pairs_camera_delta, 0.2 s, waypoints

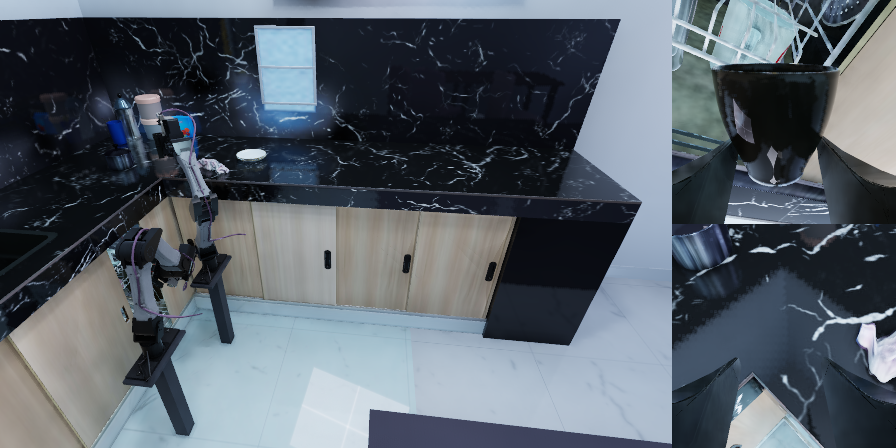R -719 -309 1516, -62 -21 75, 78 -29 56, 60. L -778 172 1401, -98 4 17, -5 86 -50, 59. Camera 649, 0 -85 -52

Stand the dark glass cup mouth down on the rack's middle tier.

R: position x=+21 y=-2 z=+2 rotation rx=+0.9 ry=+4.1 rz=+1.7 grip=-1 | L: position x=+2 y=+8 z=+2 rotation rx=-6.3 ry=-1.9 rz=+2.2 grip=-40
